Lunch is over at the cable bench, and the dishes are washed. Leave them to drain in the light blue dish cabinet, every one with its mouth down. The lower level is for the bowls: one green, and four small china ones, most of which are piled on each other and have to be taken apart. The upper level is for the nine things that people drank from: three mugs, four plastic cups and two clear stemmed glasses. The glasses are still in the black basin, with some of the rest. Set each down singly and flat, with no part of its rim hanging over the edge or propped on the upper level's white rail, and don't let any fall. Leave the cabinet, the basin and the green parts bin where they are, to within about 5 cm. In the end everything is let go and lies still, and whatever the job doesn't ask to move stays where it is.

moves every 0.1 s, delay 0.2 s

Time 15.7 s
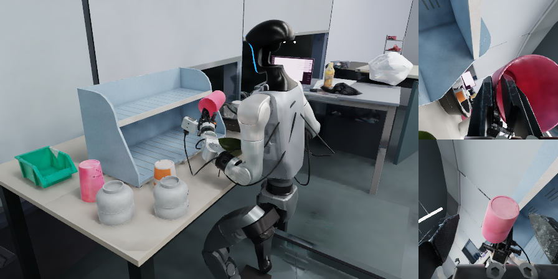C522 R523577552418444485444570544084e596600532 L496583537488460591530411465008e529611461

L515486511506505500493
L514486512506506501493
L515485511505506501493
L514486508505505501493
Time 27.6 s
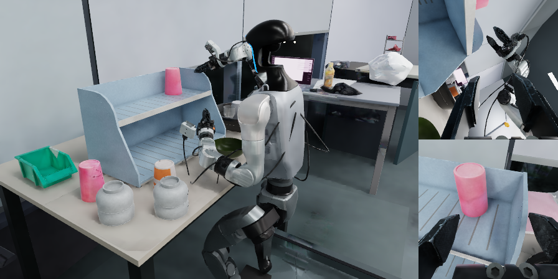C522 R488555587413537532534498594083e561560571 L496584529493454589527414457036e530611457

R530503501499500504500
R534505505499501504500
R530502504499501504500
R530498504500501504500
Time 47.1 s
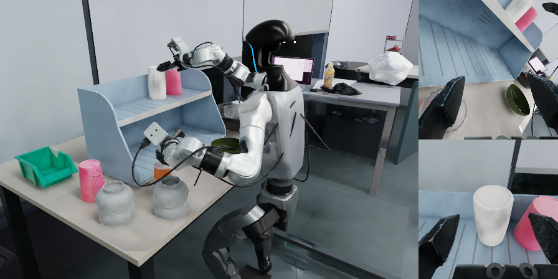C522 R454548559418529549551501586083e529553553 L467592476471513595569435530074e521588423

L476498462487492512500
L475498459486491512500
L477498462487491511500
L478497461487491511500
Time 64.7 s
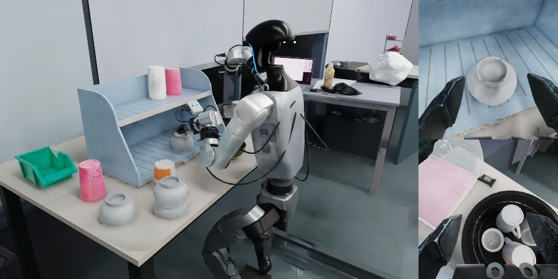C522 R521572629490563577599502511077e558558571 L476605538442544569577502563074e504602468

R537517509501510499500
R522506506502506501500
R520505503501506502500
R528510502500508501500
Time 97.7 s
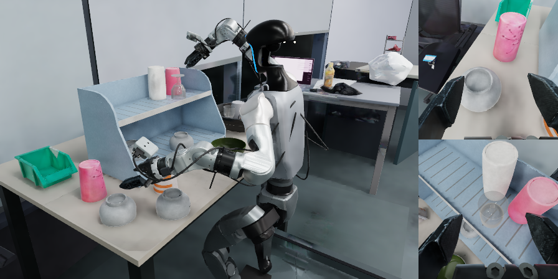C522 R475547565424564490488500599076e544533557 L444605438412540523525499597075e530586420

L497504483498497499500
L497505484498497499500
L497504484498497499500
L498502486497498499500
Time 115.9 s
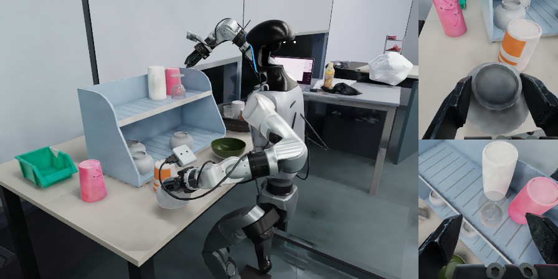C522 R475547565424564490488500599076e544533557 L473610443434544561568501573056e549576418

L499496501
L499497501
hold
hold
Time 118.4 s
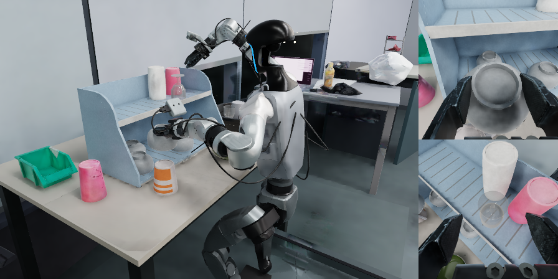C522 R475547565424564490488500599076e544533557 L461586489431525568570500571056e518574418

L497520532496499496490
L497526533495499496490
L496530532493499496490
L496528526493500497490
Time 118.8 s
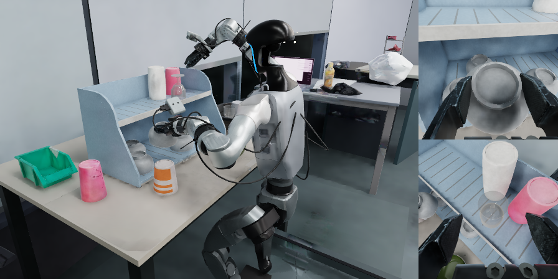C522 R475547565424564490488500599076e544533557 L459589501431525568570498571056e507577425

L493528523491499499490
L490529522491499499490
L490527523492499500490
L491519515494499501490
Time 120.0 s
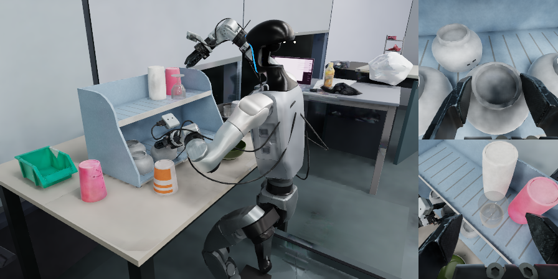C522 R475547565424564490488500599076e544533557 L455613519434545561567499574056e497591446

L496499506500501504490
L497501506499502504490
L499502505499502503490
L500501504498502503490
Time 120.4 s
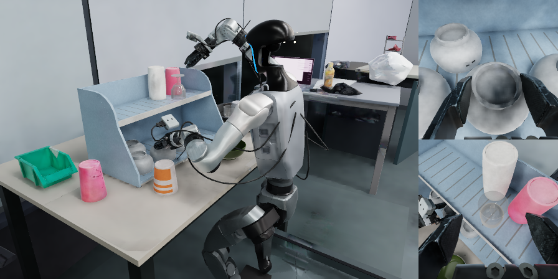C522 R475547565424564490488500599076e544533557 L454613520433543561567499574056e497592447

L501501503498502502490
L501501503497502502490
L501501503497502502490
L501501503497502502490
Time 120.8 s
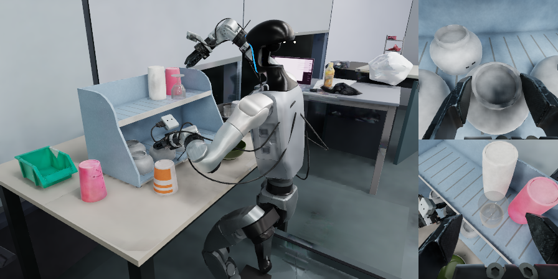C522 R475547565424564490488500599076e544533557 L453613520433542561567499574056e497592447

L501501502
L501500502
hold
hold
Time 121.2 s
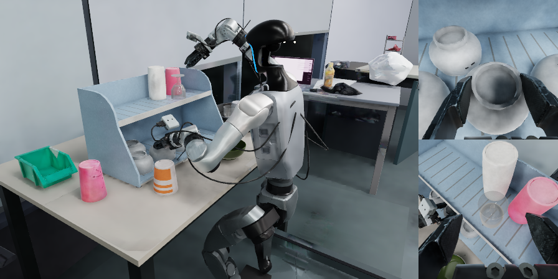C522 R475547565424564490488500599076e544533557 L453613520433542561568502574056e497592448

hold
hold
L500500500500500500519
L500500500501500500519
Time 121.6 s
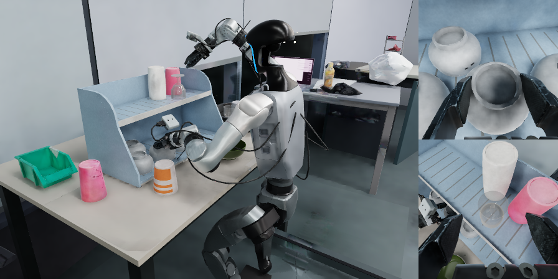C522 R475547565424564490488500599076e544533557 L453613521433543561568502573056e496592448

L499499500501500500514
L498498499
L498498499
L498497499
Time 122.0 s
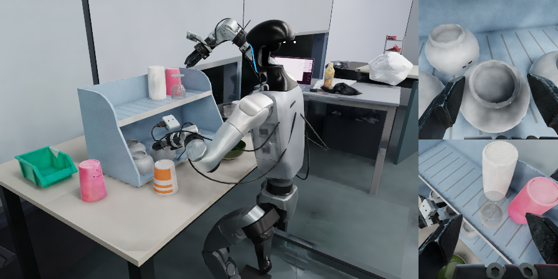C522 R475547565424564490488500599076e544533557 L454614521434543561569502573074e496592448

L498498499
L498492500
L498486500
L507483495
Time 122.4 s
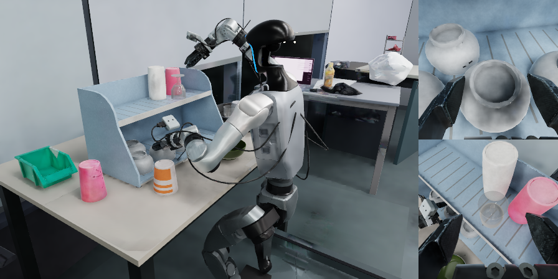C522 R475547565424564490488500599076e544533557 L454614521434543561569502573074e497592448

L514484490
L520483481
L523482476501502500500
L518485483
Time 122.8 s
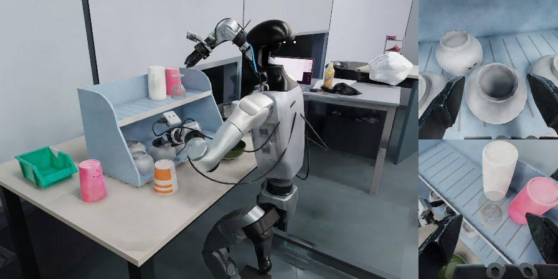C522 R475547565424564490488500599076e544533557 L457609517433543561568503573074e497590443

L512487481504506501510
L506490473505508501510
L503490474504507502505
L501484479507507504500
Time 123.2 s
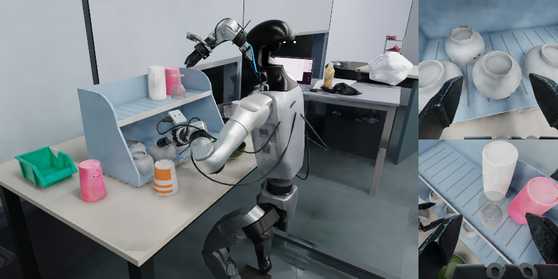C522 R475547565424564490488500599076e544533557 L462608506436544563571502570083e502585433

L501486476507508504500
L500488469505508504500
L497484471506509506500
L497485469506509506500
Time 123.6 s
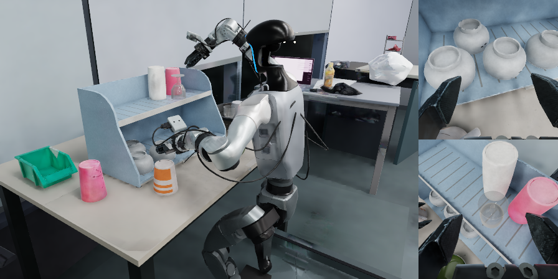C522 R475547565424564490488500599076e544533557 L464606497442541570577499564083e510577423

L497486467505509506500
L499488465504509506500
L500489463503509505500
L501491462503508504500
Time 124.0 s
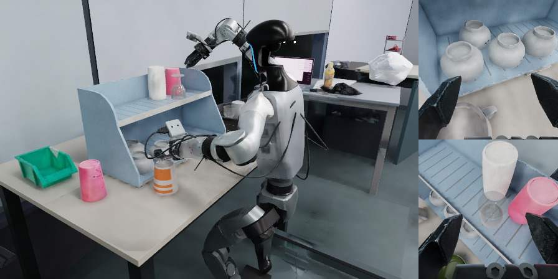C522 R475547565424564490488500599076e544533557 L465604485449536578583499555083e519571417

L502493463502507503500
L501495470501505503500
L502497475501504502500
L502498478501503501500
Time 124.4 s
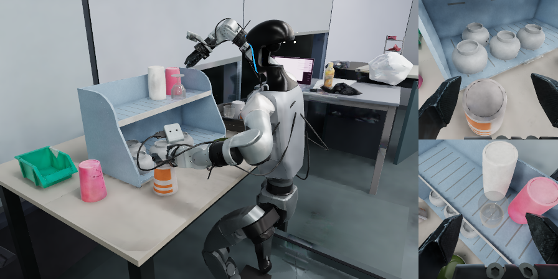C522 R475547565424564490488500599076e544533557 L467602473456531584589501546083e526569415

L502500480500502500500
L501501482500502500500
L501500485
L501501486500500499500
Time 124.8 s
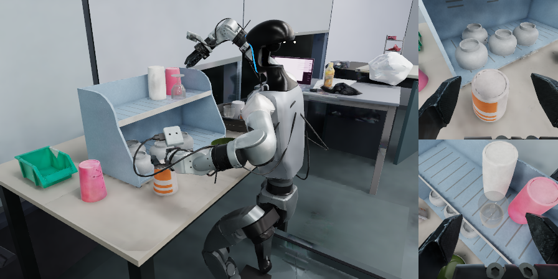C522 R475547565424564490488500599076e544533557 L468601466461530587592502540083e528570415

L501500489
L499503490500500500500
L499506492501500500500
L499508493
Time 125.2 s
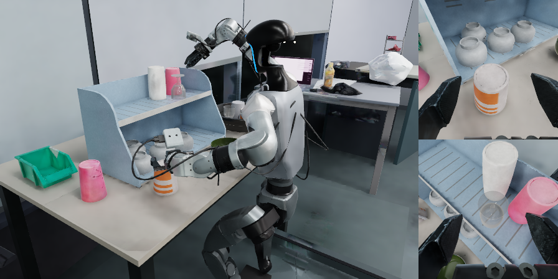C522 R475547565424564490488500599076e544533557 L469601463463529588592502538083e529570415

L501508494
L501505495
L500503496
L500502496
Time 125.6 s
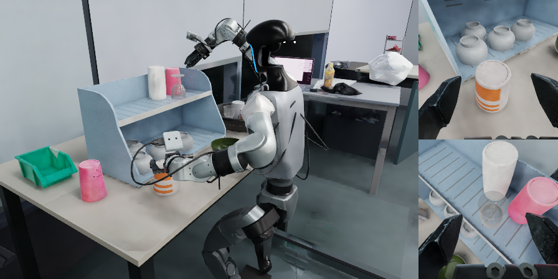C522 R475547565424564490488500599076e544533557 L469603463464529589593503537083e529572415

L500502496
L500502496
L499501497
hold
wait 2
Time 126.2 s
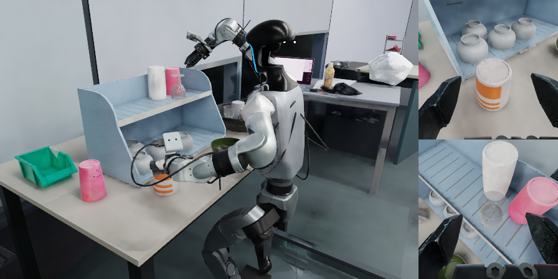C522 R475547565424564490488500599076e544533557 L468603462463529588593503538083e529572415

hold
hold
L499505504
L497509508
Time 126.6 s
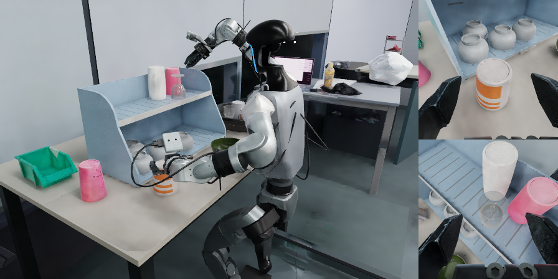C522 R475547565424564490488500599076e544533557 L468603462463529588592502538083e528572415

L496513510
L497515510498501500500
L497516510
L497516510
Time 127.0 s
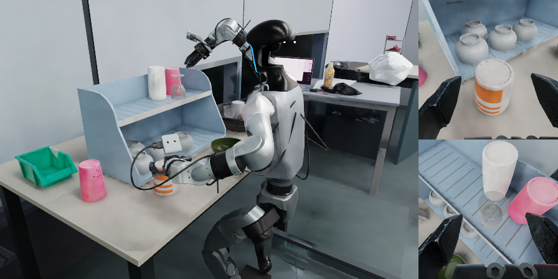C522 R475547565424564490488500599076e544533557 L467605464463528589592501538083e527574416

L497516510
L498515511
L497515511
L497515511
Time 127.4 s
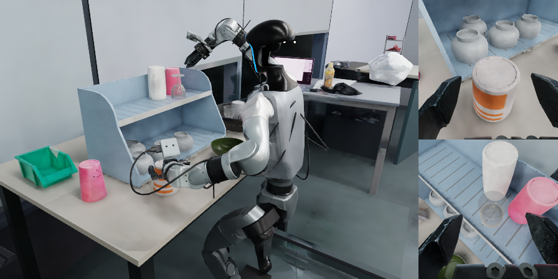C522 R475547565424564490488500599076e544533557 L466611469463528589592501538083e524579418

L498515510
L499513509
L499510507
L499508506
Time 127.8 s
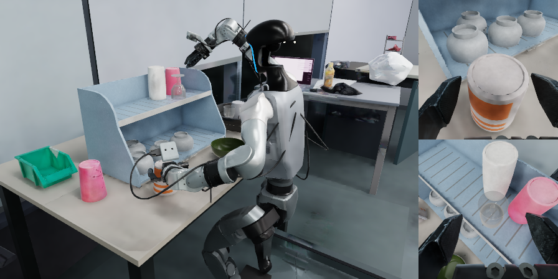C522 R475547565424564490488500599076e544533557 L464614472463528589592501538083e523582419

L499505504499501500467
L500503503499501500467
L500501502499501500481
L501501502499501500484
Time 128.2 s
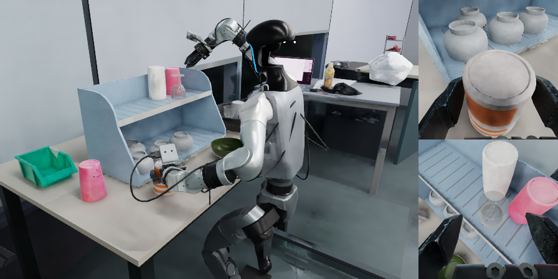C522 R475547565424564490488500599076e544533557 L464616473463528589592500538069e522583421

L501502502499501500484
L501502502499501500484
L501497501
L501492501
L500484500
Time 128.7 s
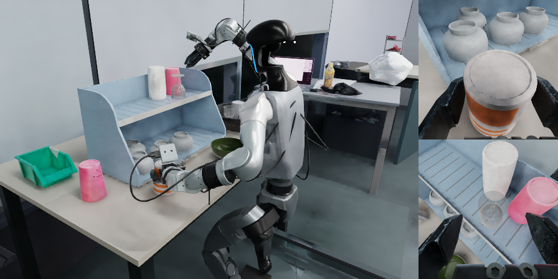C522 R475547565424564490488500599076e544533557 L464616473463528589592501538068e522583420

L499477500
L497468502
L495462504503500504490
L495471504503500504490
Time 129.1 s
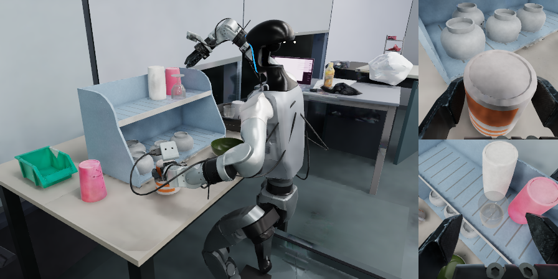C522 R475547565424564490488500599076e544533557 L465614472465533588593499537068e522580419

L495481503503500503490
L495488502503500503490
L496490502503500503490
L496490502503499503490
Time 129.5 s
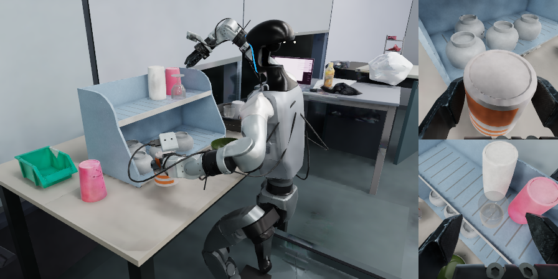C522 R475547565424564490488500599076e544533557 L465608473465532588593500537068e522575417

L496490501502499503490
L497492501502500502490
L498495501
L499498501
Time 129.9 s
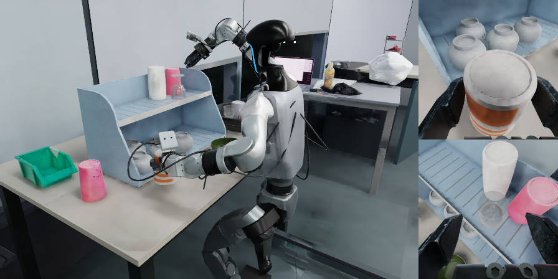C522 R475547565424564490488500599076e544533557 L464607473464531588593500537068e522575417

hold
hold
L502492510502499501490
L504485520505499502490
L507475533508499502490
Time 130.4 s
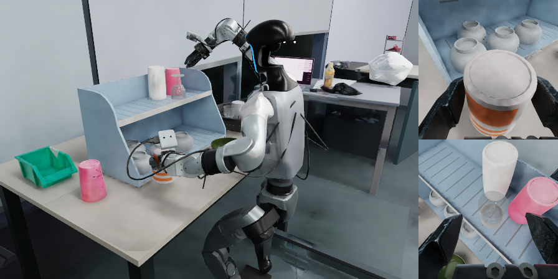C522 R475547565424564490488500599076e544533557 L464605474463529588593501538068e522575417

L507471540510498502490
L510464547511498502490
L511462550512498502490
L513460549510498500490
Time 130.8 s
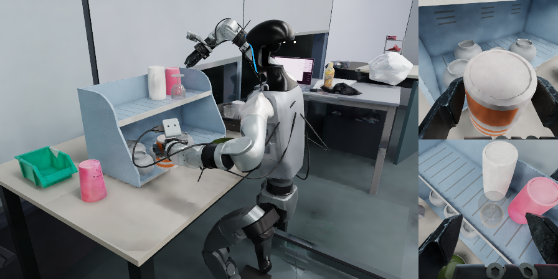C522 R475547565424564490488500599076e544533557 L465594487460516590591501541068e520575418

L513458546509497500490
L513455540507497499490
L512454536506497499490
L507459529504496498490
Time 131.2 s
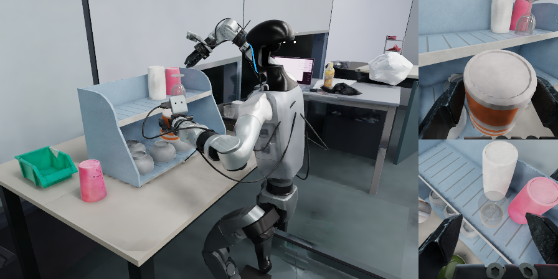C522 R475547565424564490488500599076e544533557 L468576505457502590590499543068e511575422

L503465525502496497490
L495477519499496496490
L490484516498496496490
L480491515496495496490
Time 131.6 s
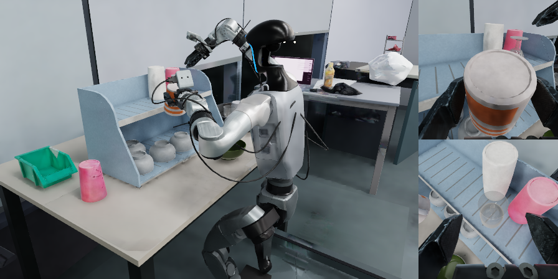C522 R475547565424564490488500599076e544533557 L470558515455496589589497545068e500569428

L473492515495495497490
L464498515493495497490
L458503515492495496490
L459505513492495497490
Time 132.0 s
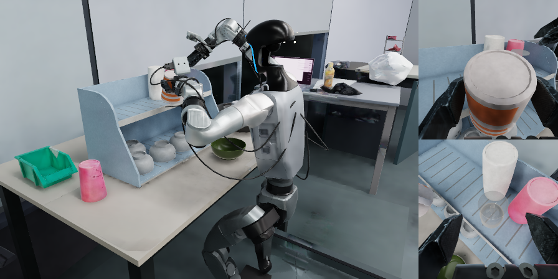C522 R475547565424564490488500599076e544533557 L464552521452499588588497548068e492566436

L460505514492495498490
L458505515491495499490
L463503514492496500490
L464506516491495500490
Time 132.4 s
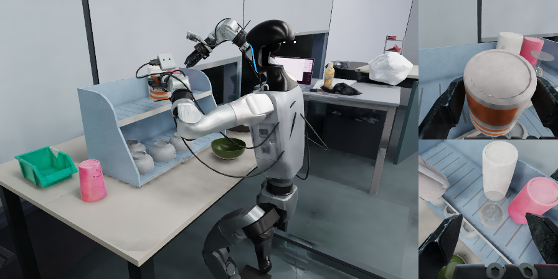C522 R475547565424564490488500599076e544533557 L453553526450508586586496550068e487565445

L465507520491496500490
L470505520492497500490
L470506520492495500490
L473507522491496500490
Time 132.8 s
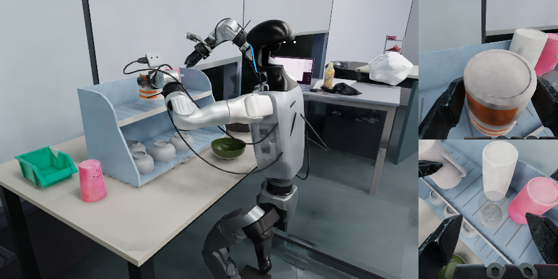C522 R475547565424564490488500599076e544533557 L441556534448518584585497553068e483562457

L480503518493497501490
L480503513494497501490
L484502513495497501490
L488499513495498502490
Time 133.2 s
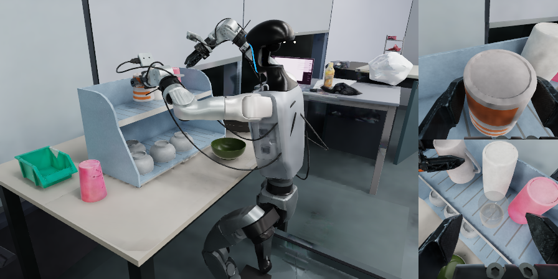C522 R475547565424564490488500599076e544533557 L434559540447525581584498555068e482559467

L490498509496498503490
L491498507497499504490
L494497508498500504490
L496493506498500504490
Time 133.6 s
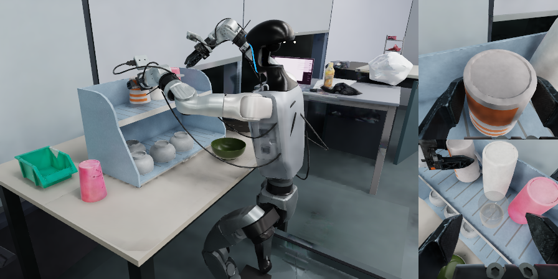C522 R475547565424564490488500599076e544533557 L430563544446531579582498557068e483556474

L499492504499500505490
L500494503499500505490
L502496504499501505490
L502498503499501504490
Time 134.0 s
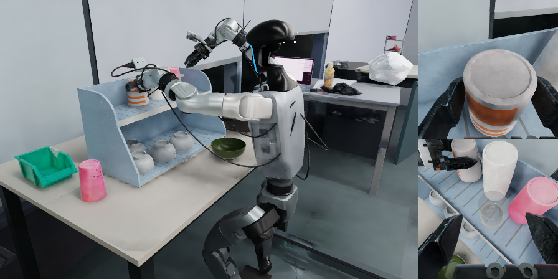C522 R475547565424564490488500599076e544533557 L429565545446531578582498557068e483556476

L502499503499501504490
L502498502498500503490
L502498502497500503490
L502498502497500502490
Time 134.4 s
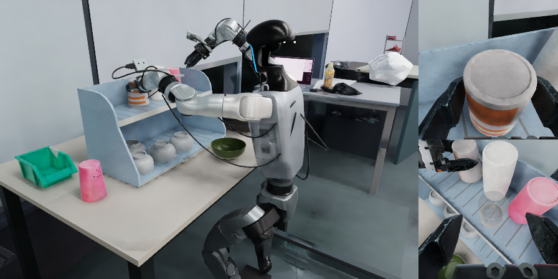C522 R475547565424564490488500599076e544533557 L429565545446529579582499557068e483558475

L501498502498500502490
L501498502498500502490
L501498502498501502490
L501498501
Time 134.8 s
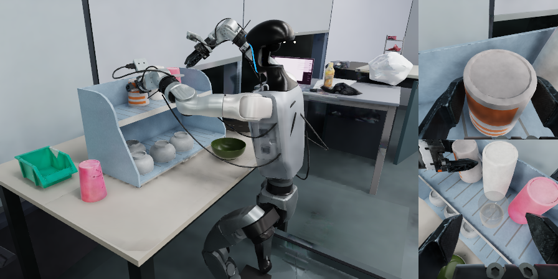C522 R475547565424564490488500599076e544533557 L429565546446529579582500557068e483558475

L500498501
L500498501
hold
hold
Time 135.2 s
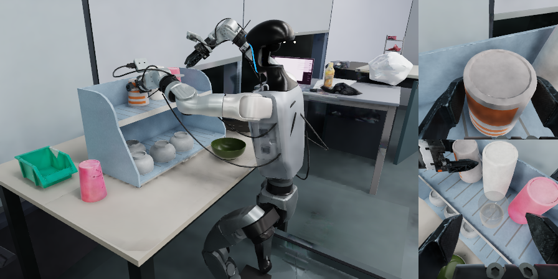C522 R475547565424564490488500599076e544533557 L429565546446530578582502557068e483557476

hold
hold
L500499500500500500517
L500499500500500500517
L501499500500500500512
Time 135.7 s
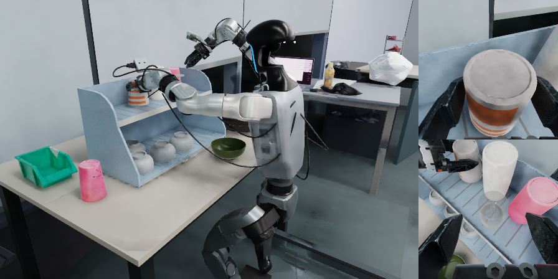C522 R475547565424564490488500599076e544533557 L429565546446530578582502557070e483557476

L500503499
L501503499
L500504499
L500504499
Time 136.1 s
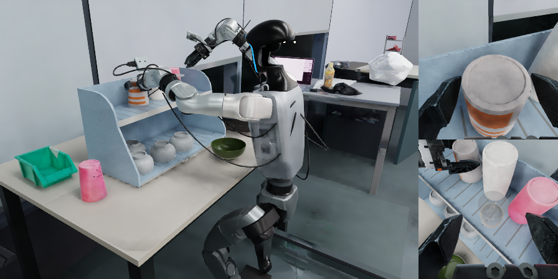C522 R475547565424564490488500599076e544533557 L429563546446529579583502556083e483557476

L503498494
L507493489
L512488485
L516485486
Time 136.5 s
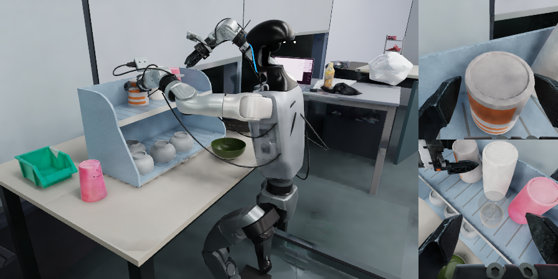C522 R475547565424564490488500599076e544533557 L429564544445530578582503557083e483557474

L518484479501500499500
L519483473501499499500
L515487480
L511491478502497498500
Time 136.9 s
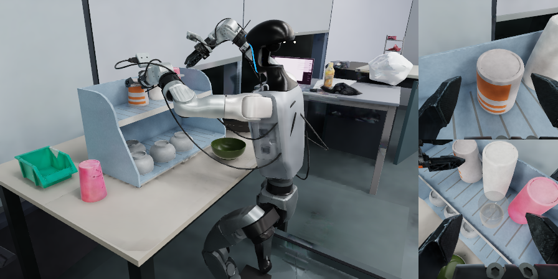C522 R475547565424564490488500599076e544533557 L433559536443530577581503559083e482557466

L505496470502493497500
L503497461503490496500
L504495476503494497500
L503497476503495498500
